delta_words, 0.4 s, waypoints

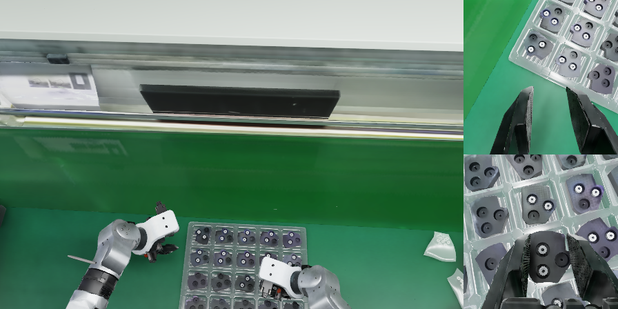R 74 978 212, -60 78 18, 30 0 95, 33. L -141 926 296, 53 82 21, 39 -2 -92, 29. Camera 1013, 0 87 50, 100 1 0

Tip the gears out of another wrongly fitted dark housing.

R up 3 away 1 tipleft 1 close 6 L right 0 tipaway 0 open 1
